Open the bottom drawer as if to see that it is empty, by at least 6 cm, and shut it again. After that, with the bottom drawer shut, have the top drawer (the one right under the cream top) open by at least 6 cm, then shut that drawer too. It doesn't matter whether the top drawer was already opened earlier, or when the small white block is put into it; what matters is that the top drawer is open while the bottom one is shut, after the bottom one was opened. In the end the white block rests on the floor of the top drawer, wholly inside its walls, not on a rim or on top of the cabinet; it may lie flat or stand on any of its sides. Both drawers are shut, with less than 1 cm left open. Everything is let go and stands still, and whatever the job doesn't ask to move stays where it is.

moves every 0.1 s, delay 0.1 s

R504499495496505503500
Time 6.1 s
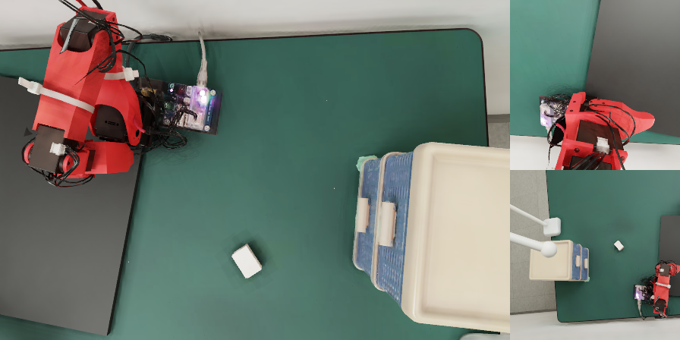C586 R458599260507599508400507499077

R510499492495511503500
R512498488491510501492
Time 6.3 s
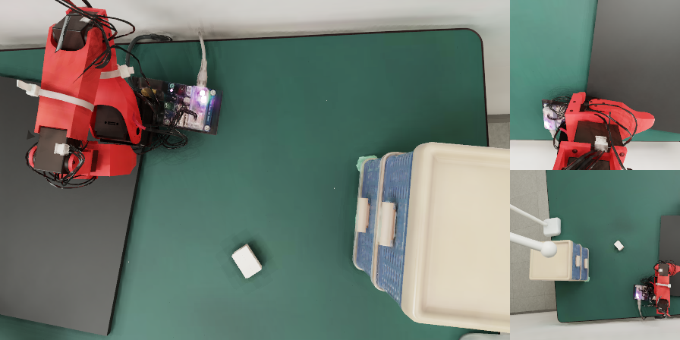C586 R460599259506600506400505506077

R513497487490512498492
R515497486490511495486
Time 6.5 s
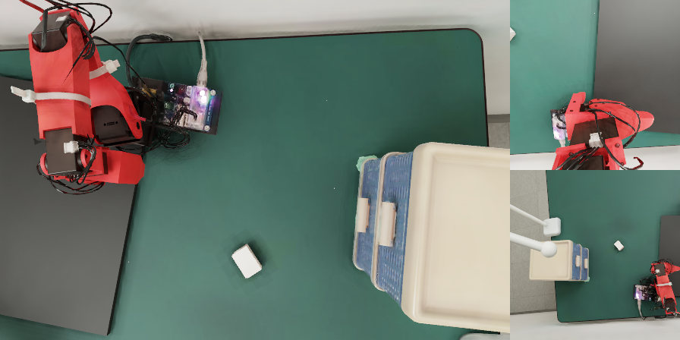C586 R462598256506600496401506515075

R517498486490509493489
R519498487490508490485
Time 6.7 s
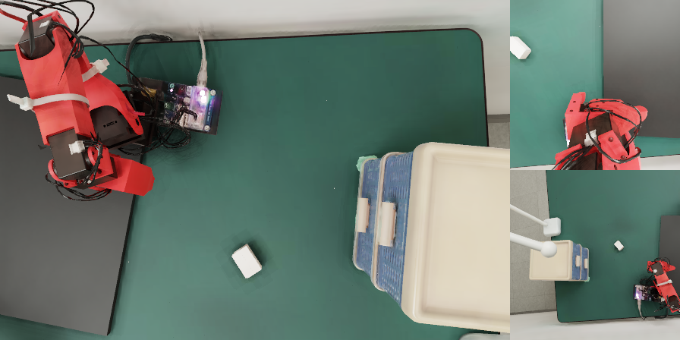C586 R465597253510598486403513522067

R519498488491507489489
R520499490492505488485
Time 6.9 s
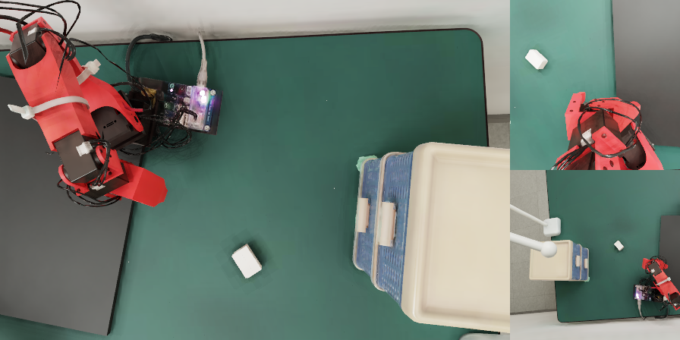C586 R469597250517596476406524526060

R521500491493504486489
R522501493494503486485
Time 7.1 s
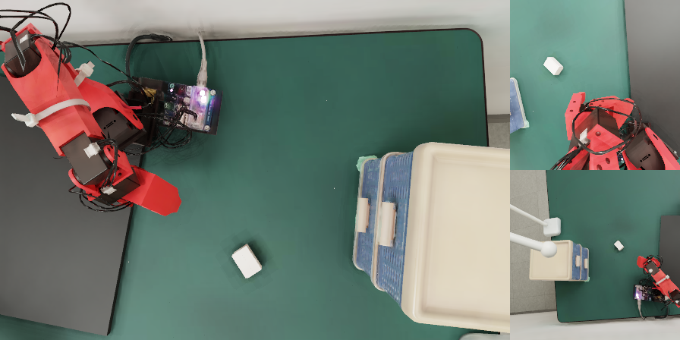C586 R474596247527591467411536527052

R522502495496502485489
R522503498497500486485
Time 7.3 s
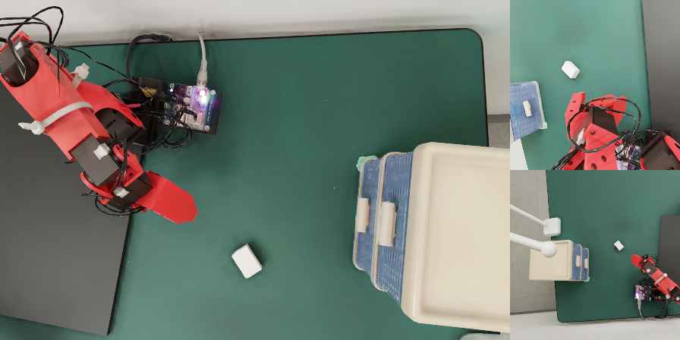C586 R479595245538584460417550526044

R522504499498499486490
R522504501499499486486
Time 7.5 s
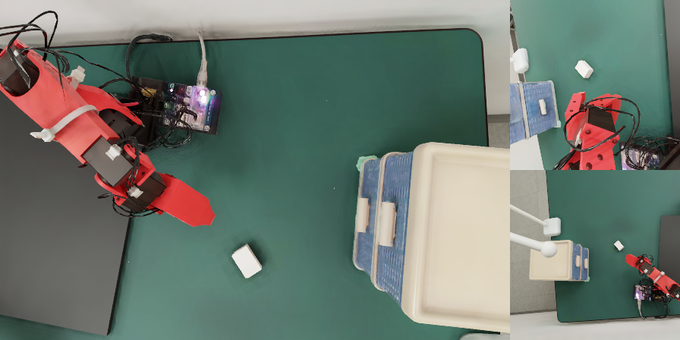C586 R484595244548576456424561523037

R523505502500498485489
R523505502500497485493
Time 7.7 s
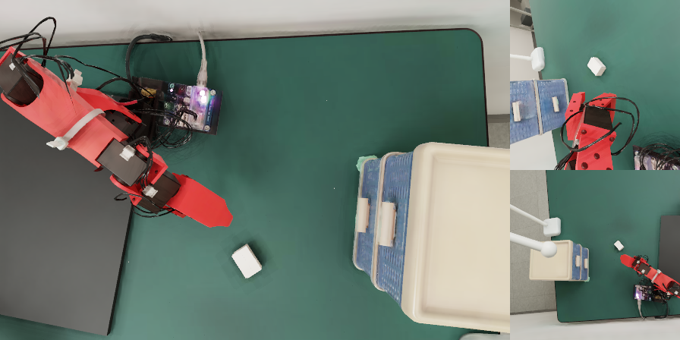C586 R489594244559567455433572520030

R523507503500496486500
R523507504500496486500
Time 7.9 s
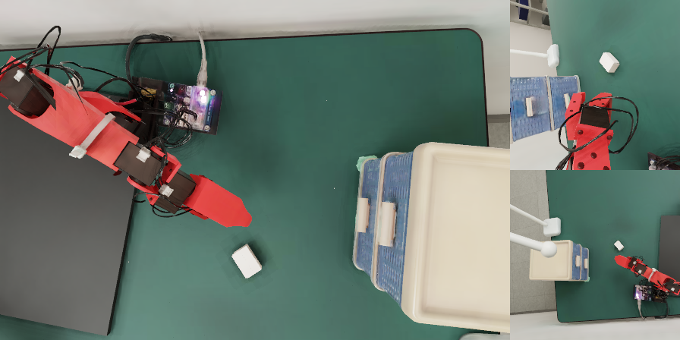C586 R494594243568557454443581516025

R523507504501496486500
R524507503501496486500
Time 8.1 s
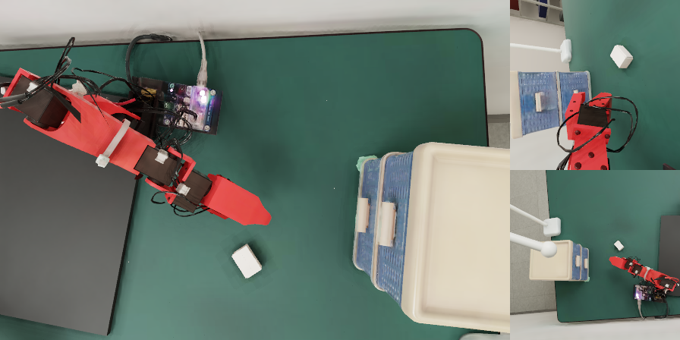C586 R499594244576547456453588512025

R524507502500496486500
R523506502500496486500
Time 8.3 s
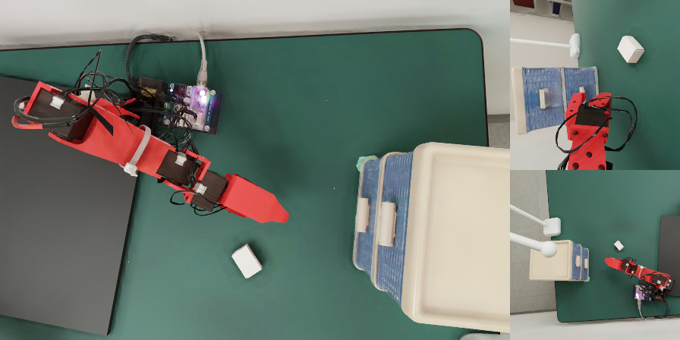C586 R504595244583537457464593510025

R519506502501497489500
R516505502500497492500
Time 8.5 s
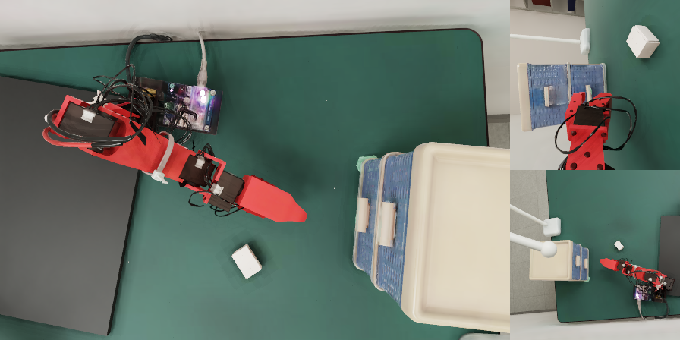C586 R509595244587527459474596507025

R509505501501498496500
R507505501502499497500
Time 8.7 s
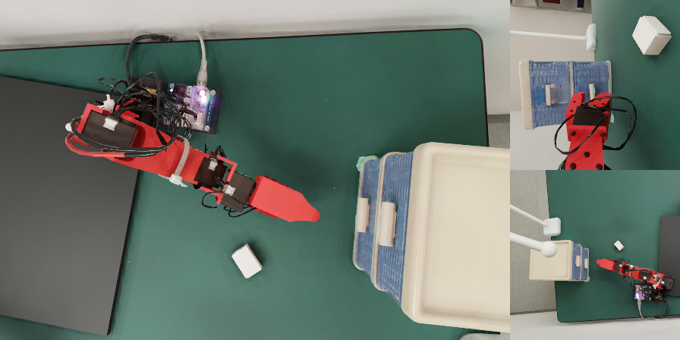C586 R512596244589521460479598505025

R508504501501499495500
R508504502501498496500
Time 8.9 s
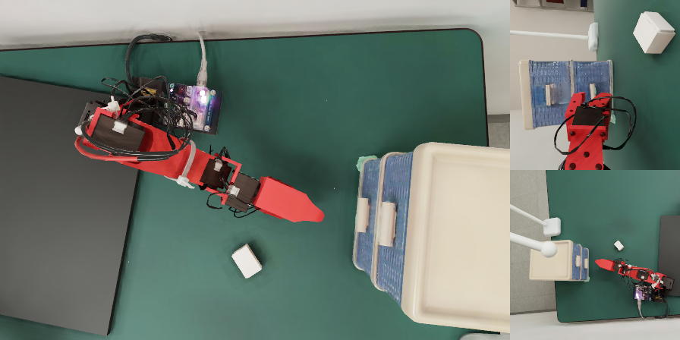C586 R513596244590517460483598505025

R508504501502498497500
R508504501501499496500
